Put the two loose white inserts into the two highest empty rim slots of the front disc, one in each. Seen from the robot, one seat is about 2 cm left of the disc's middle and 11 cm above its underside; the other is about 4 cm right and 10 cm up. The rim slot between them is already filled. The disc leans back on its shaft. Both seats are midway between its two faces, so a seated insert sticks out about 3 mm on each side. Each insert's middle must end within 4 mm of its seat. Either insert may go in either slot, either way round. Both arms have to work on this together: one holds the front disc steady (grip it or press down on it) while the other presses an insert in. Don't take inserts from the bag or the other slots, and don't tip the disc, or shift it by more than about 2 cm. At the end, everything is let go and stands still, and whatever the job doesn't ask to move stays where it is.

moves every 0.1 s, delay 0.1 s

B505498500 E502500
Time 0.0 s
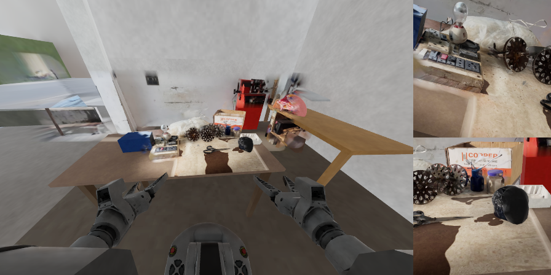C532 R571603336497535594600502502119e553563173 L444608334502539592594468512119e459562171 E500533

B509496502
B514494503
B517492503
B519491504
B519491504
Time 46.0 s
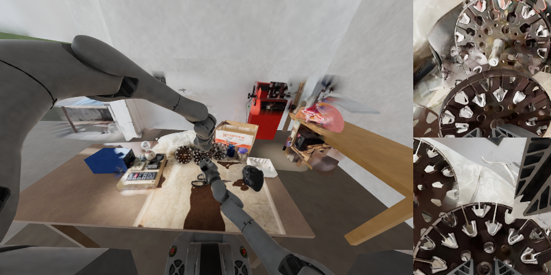C532 R494642408468517593577447536014e551603251 L494624405493585553586532461006e451496319 E500533

L521504499503501511500
L513503498502501506500e537502492
L512503498501501505500e534500490
L514496503503501505500
L512498502503501505500
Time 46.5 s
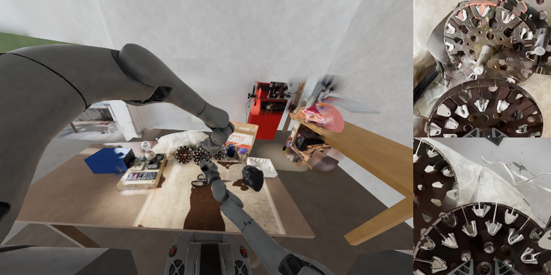C532 R494642408468517593577447536014e551603251 L502625406479579558579549462006e473500317 E500533

L507503499501500505500
L506503498501500505500e525506491
L507503498501501504500e524505490
L512498501502501503500
L509499502502500503500
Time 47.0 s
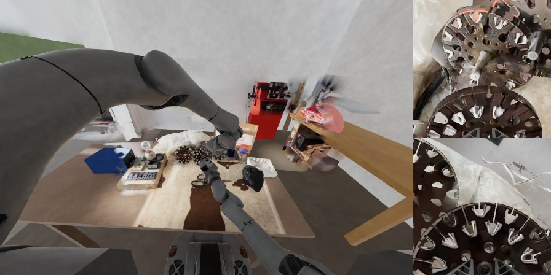C532 R494642408468517593577447536014e551603251 L504626405473576559574556463006e482503314 E500533

L504502499
L502503497
L500501498
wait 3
L500509508499501501500
L499515516
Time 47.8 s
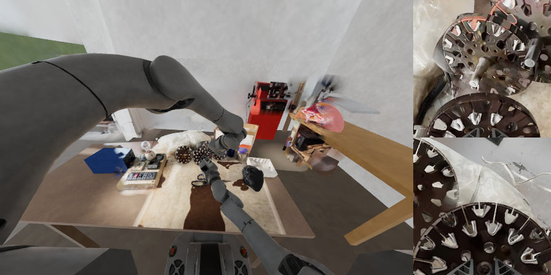C532 R494642408468517593577447536014e551603251 L507625407471574561573558464006e486506312 E500533

L500512513500501501500
L501510510
L501509512
L501509511
L502506506
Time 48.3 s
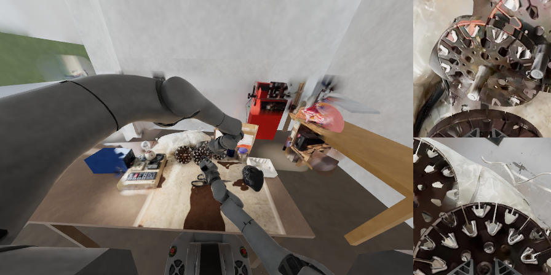C532 R494642408468517593577447536014e551603251 L506630413470574561572559464006e489514312 E500533

L502505505
L501504506e498512502
L500503505e497511503
L496505504
L499503506
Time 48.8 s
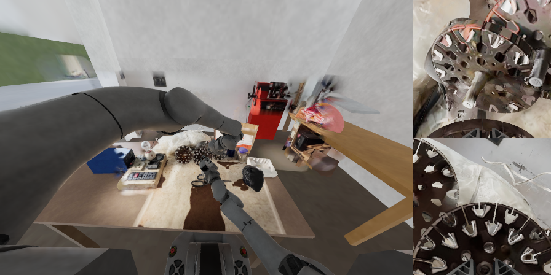C532 R494642408468517593577447536014e551603251 L506633416470574561572559463006e490519312 E500533

L501503504
L500503503
L499504504
L500502503e498508502
Le497506502
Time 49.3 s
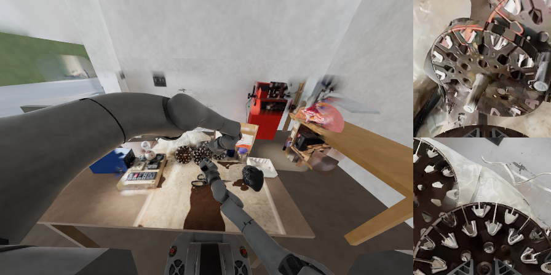C532 R494642408468517593577447536014e551603251 L506634418470574561572559464006e491522312 E500533

L498502501
L498501501
hold
hold
hold
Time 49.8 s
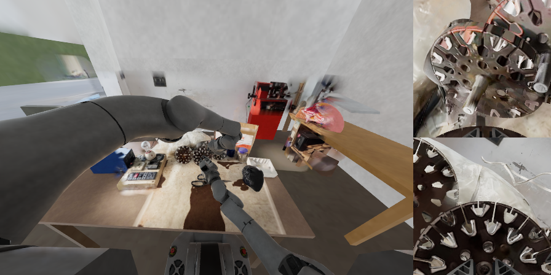C532 R494642409468517593577447536014e551603251 L506634418470574561572559463006e490522312 E500533

L500500500500500500514
L500500500500500500512
L500501500500500500508
L500501500500500500508
L500501500500500500508
L500500497500500500508
L500498495500500500508
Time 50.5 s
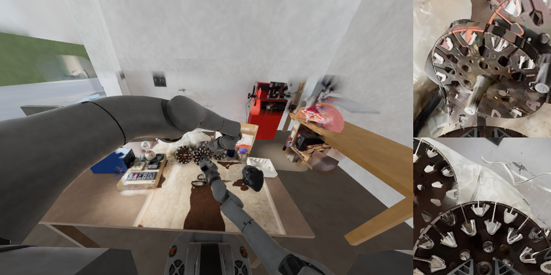C532 R494642409468517593577447536014e551603251 L506634418470573561572560464010e490522312 E500533

L501497493499499500507
L501493495
L501494498e493493504
L501496501e494496504
L498499501
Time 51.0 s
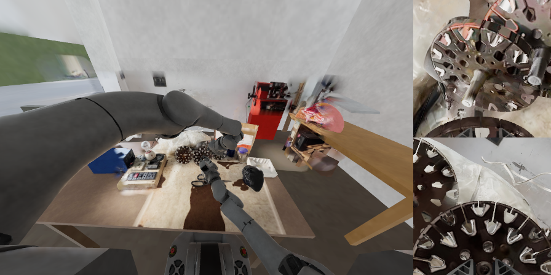C532 R494642409468517593577447536014e551603251 L507633415470574560572559463017e488520313 E500533

hold
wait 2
L498500498501500500495
L496501494500500500495
L495502496500500499495
L495502499500500499495
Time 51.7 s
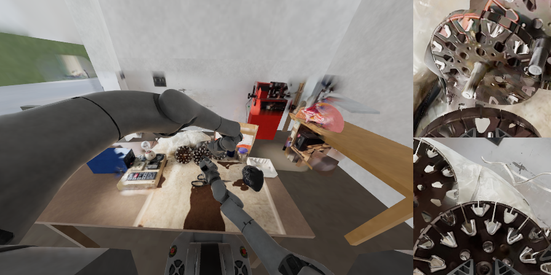C532 R494642409468517593577447536014e551603251 L505633414469574560571560463011e486519315 E500533

L497503502501500499495
L498502505501500500496
L499502504
L500503502
L500504503
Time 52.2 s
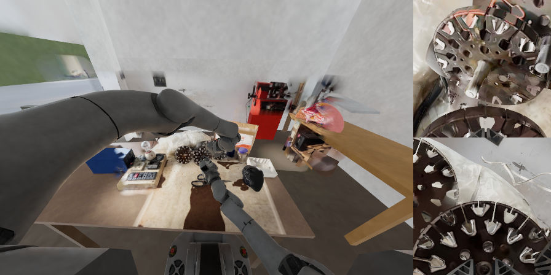C532 R494642409468517593577447536014e551603251 L504634415470573561572560464000e485519315 E500533

L500504504500500500507
L501504503
L501503501
L501502499
L501502499
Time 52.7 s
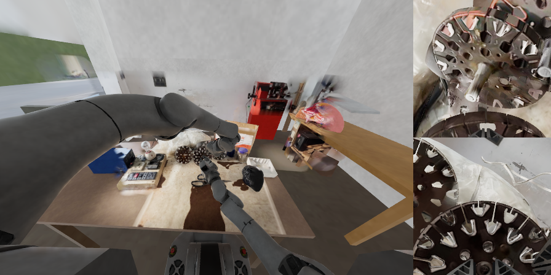C532 R494642409468517593577447536014e551603251 L503635416470573561572560464000e486521315 E500533

hold
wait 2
R500500500500500500521 L501496493500500500530
R500500500500500500521 L501491486500500500530
R503499492500500500512 L503481480500500499518
R505497484 L504474477
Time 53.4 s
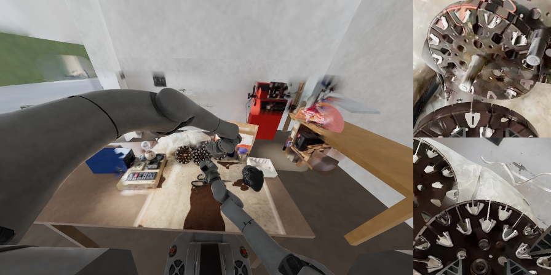C532 R494641408467516593577447536033e552603250 L504634411470574561571559463028e484517315 E500533

R505502487 L502480487
R507502484 L504479489e505476493
R509498479 L508475483e509471489
R510499477 L513470484
R508502485 L507478491
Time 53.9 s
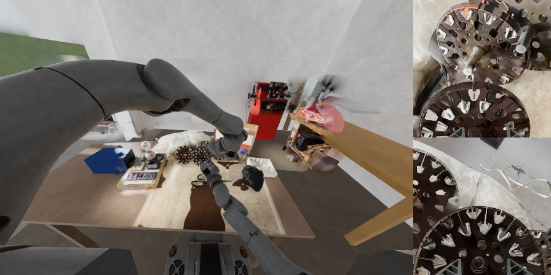C532 R496638400467516593577447536033e554604242 L507625401470574560572559463029e482505314 E500533

R507499487 L502490497
R507496486 L500496500e511493492
R507496486 L500497500e513493490
R507498488 L504494502
R506498490 L502497501
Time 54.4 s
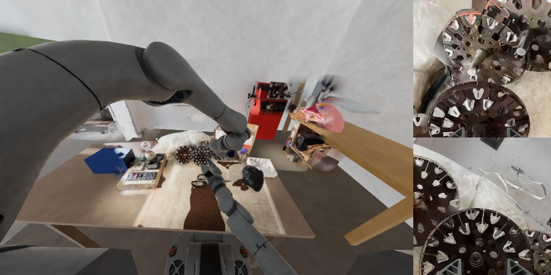C532 R498635393467516593577447536033e557604234 L508621400470574561572559463029e485500312 E500533

R505500492
R505501494
R505501495
R504500495
R504500495 Le505498496
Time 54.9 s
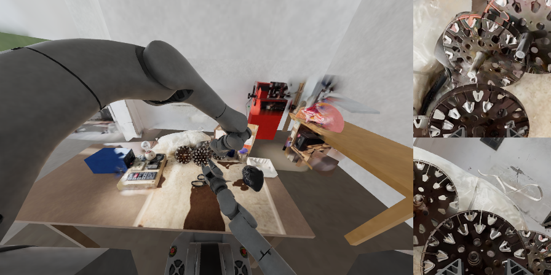C532 R499633390467516593577447536033e558604231 L508621400471574561572559463029e485499311 E500533

R504501495 Le505498496
R504502497 L502498501
R503503498
R503503499
R503503500
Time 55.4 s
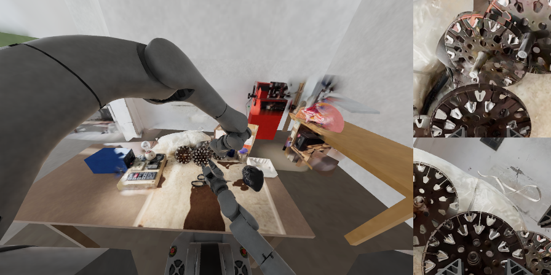C532 R500632389467516593577447536033e559604229 L508621400470574561572559463029e486499310 E500533

R503503500
R503503500
R502502500
hold
hold
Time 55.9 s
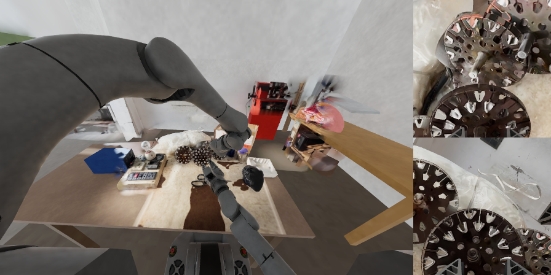C532 R500633389467516593577447536033e559604229 L508621400470574561572559463029e486499310 E500533

hold
hold
hold
hold
hold
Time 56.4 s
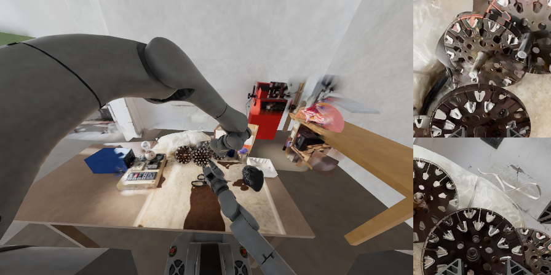C532 R501633389467516593577447536033e559604229 L508621400470574561572559463029e486499310 E500533

hold
hold
hold
hold
hold
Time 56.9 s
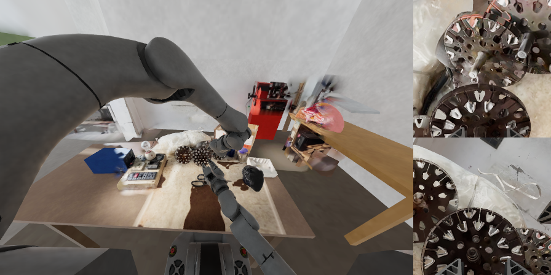C532 R501633389467517593577447536033e559604229 L508621400470574561572559463029e486499310 E500533

done
